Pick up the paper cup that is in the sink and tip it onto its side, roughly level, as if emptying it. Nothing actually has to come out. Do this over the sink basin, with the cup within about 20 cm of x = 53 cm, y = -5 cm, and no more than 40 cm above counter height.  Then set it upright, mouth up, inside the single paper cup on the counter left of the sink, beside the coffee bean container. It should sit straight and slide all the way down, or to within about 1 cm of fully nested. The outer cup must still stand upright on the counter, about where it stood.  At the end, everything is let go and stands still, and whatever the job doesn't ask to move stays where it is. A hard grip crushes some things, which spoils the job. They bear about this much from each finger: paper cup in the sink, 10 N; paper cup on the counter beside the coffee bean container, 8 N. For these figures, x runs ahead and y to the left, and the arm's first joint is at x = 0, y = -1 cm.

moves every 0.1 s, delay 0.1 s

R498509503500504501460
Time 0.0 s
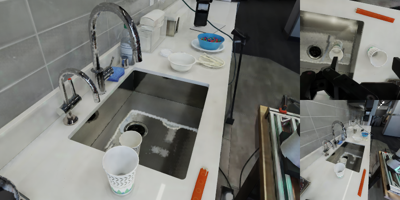C537 R526529358501600493479493402088e645461346

R495519507499509501460
R490538514498517502460
R485553520497524503461
R482567525497530504470
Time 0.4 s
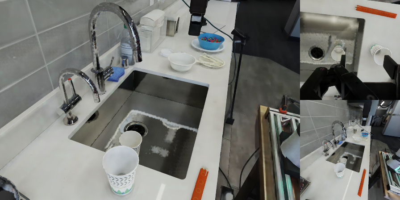C537 R524537361499600492468492406055e643460346

R480575527496534504480
R480578528496537505490
R480579528496538505500
R479578527496537505500
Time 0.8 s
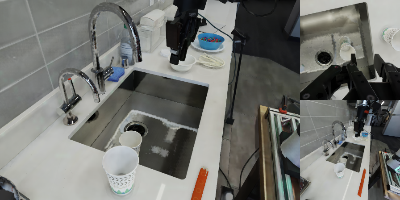C537 R518560370491599491438487423035e635459348

R479578526497537504500
R478578526497536504500
R477579525496535504500
R476581524496533504500
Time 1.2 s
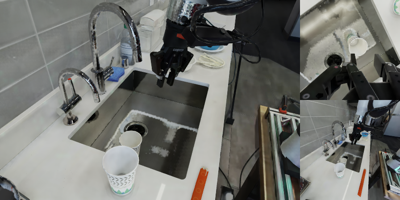C537 R513583378483598493415481450035e620459353

R476582523496531503500
R475584520496528503500
R474585517497525503500
R473582511497518502500
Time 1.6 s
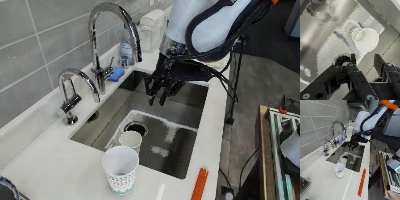C537 R508607385478597496405477477035e600465362

R472579506498512501500
R473568502498507501500
R475559500498504501500
R478544500498503502500
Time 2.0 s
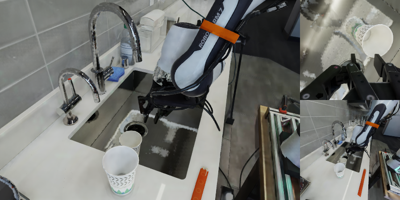C537 R505629386478597497404478485035e582475370

R481533500
R485518501
R488509502
R490502502
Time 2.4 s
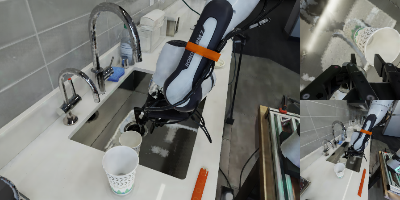C537 R502637385477597497404477487035e574482373

R492499502
R493499502
R494499501
R495500501
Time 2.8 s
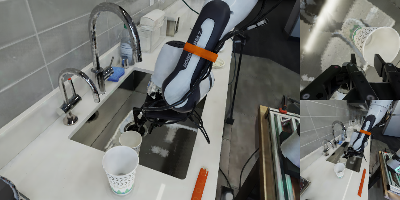C537 R501637386476597496404476488035e574482374

R497500501
R498501501
hold
hold
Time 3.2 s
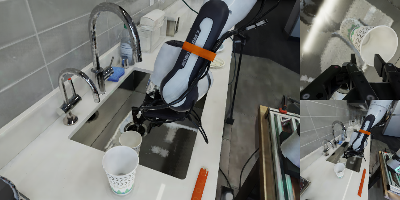C537 R500637386476597496404475488035e574483374

hold
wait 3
R499507497
R498514494
R497521493
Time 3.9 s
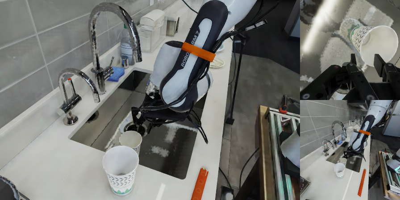C537 R500638385476597496404475488035e572484375

R495527493
R494527495
R493525497
R493520498
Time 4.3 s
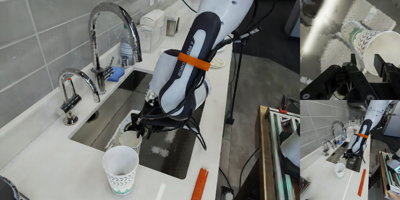C537 R499645384476597496404476488035e569489376

R494516498
R495510499
R496505499
R497502499
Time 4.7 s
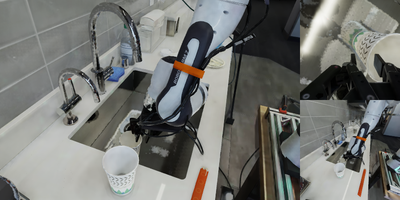C537 R498649384476597496404475488035e566492377

R498500498
R499500498
hold
hold
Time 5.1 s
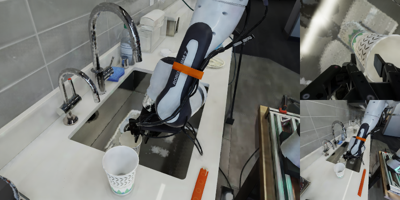C537 R497649383475597496404475488035e566493377

R501500502
R501500503
R501500503
hold
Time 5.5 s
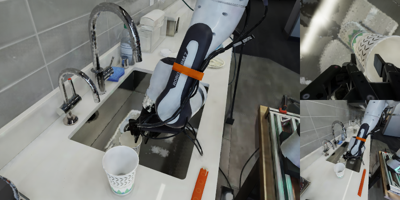C537 R498649383476597496404475487035e566493377

hold
hold
hold
hold
R500500499500500499468
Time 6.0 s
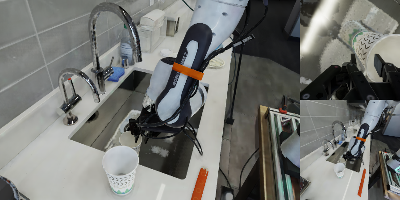C537 R498649384476597496404475487035e565493376

R500500499500500499468
R500500499500500499472
R501499499500500500481
R501500499500500500491
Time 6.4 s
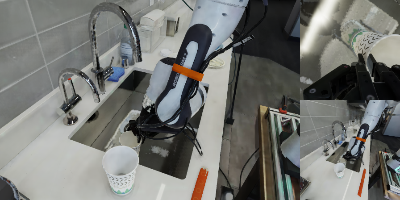C537 R497649383476597497404476487006e565493376

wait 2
R501499500
R501491500
R502483500
R504465500
R508450499
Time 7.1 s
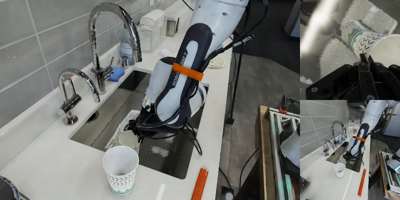C537 R496647384475597497404475488005e567490375

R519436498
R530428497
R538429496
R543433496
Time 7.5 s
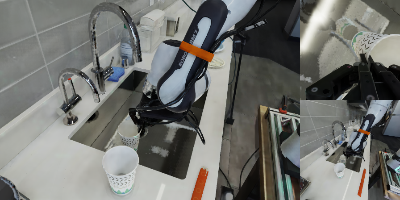C537 R498630384474597497404474488003e577479371

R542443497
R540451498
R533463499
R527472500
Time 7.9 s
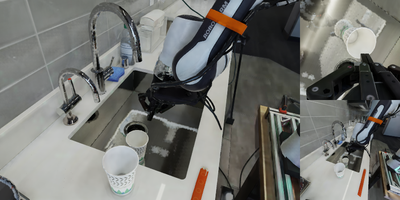C537 R506615383475597497404475487003e590469365

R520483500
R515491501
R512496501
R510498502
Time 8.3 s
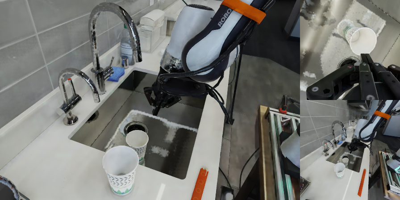C537 R509611383475597497404475487003e596465362

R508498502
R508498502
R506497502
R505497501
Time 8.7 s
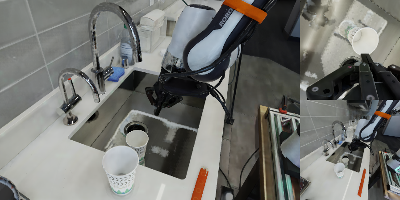C537 R511612383476597497404475488003e597465362

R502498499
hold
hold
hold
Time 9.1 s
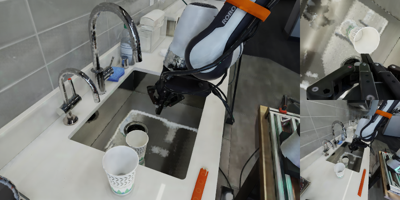C537 R511611383476597497404476488003e598464362

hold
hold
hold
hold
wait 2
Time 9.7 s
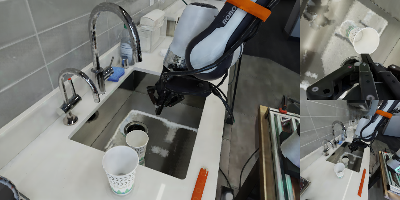C537 R511611383476597497404476487003e598464362

hold
R498511501500500500532
R496520502500500500532
R492535503500500500528
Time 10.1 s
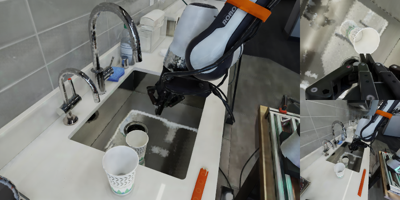C537 R512612383476597497404476487016e596465363

R487547505500501500520
R482556505499501501510
R479560506
R478560506
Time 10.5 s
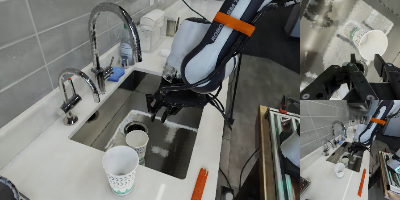C537 R511624383477597496404477485035e587471368

R479557506
R480551505
R481546504
R483539503
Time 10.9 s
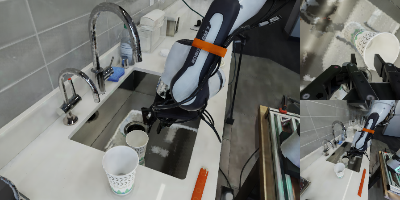C537 R508638384478597495404477486035e576481375

R484533503
R486527503
R488521503
R490515503
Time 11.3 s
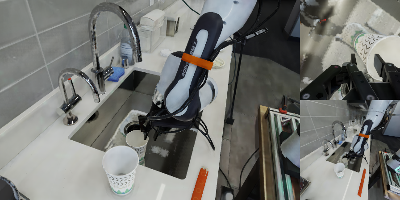C537 R506646384477597495404477486035e570488379

R492510503
R493506503
R494504503
R495504503
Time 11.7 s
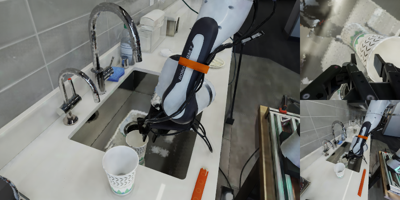C537 R505647384477597495404476487035e569490379

R496504502
R498504501
R499503500
hold
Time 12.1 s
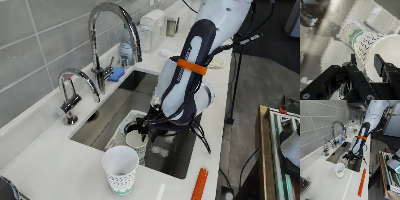C537 R504649385476597496404476487035e568491380

hold
hold
hold
hold
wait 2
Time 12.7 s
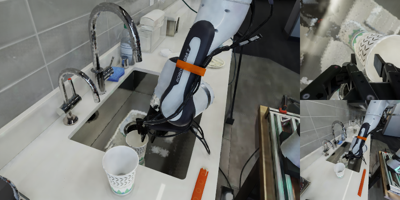C537 R504649385476597496404475487035e568491380

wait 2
R501498501
R501498501501500500465
R501498501501500500465
R501499501501500499469
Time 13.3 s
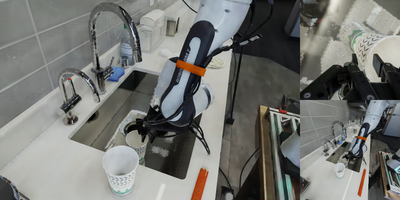C537 R503649384476597496404475487022e568491379

R502499501500500499479
R501499501500500499488
R501498501500501500495
R501499500500501499495
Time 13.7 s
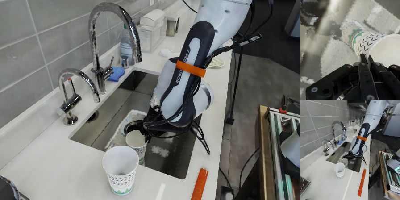C537 R504649385476597497404476487005e567491379

R501499500499500499495
hold
R501500498
hold
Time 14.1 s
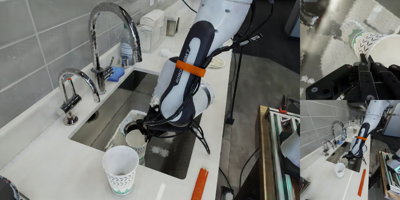C537 R504648385476597497404476487005e567491378

hold
hold
hold
hold
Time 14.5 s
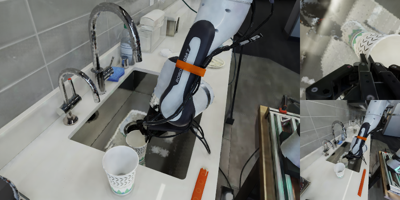C537 R504648385477597496404476487005e568490378

hold
R500491501
R500483501
R502466500
R505453500
R514442500
R521437500
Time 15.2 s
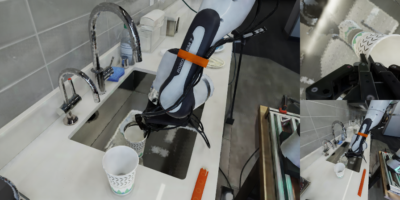C537 R502639385476597495404476487005e574483375

R527436499
R531438499
R530445498
R528452498
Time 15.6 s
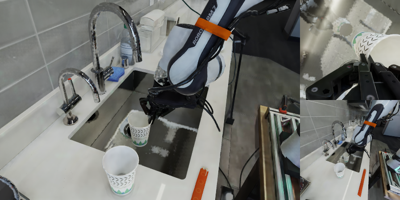C537 R508621386476597495404476487005e587471369

R522464497
R518473497
R512485497
R508493497
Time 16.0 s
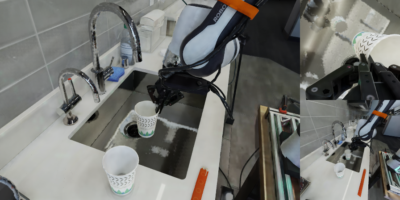C537 R513611387476597495404476487005e597465364

R505499497
R503501498
R502501498
R501501498
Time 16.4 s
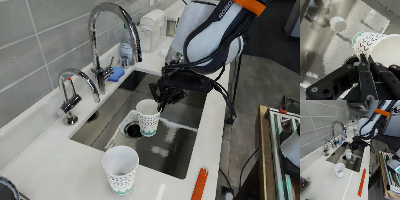C537 R514611386477597495404476487005e599464362

hold
hold
hold
hold
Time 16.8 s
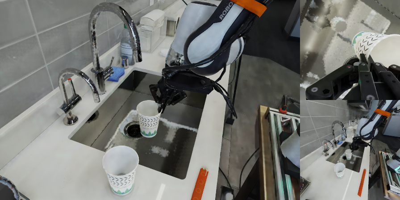C537 R514611385477597495404477487005e599464362

R500499502
hold
hold
hold
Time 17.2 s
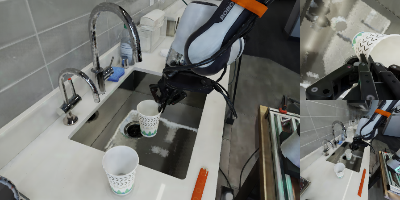C537 R514611386477597496404476487005e599464362

hold
hold
hold
R500497501498499505495
R502493502496497509495
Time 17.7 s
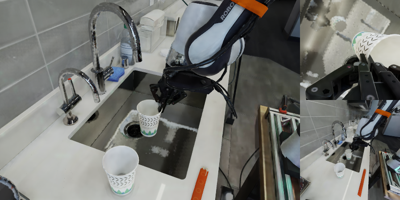C537 R514611386476597496404476488005e600464362

R504490503494495512495
R504488504493494514495
R504484505492492517495
R500485501492492515495
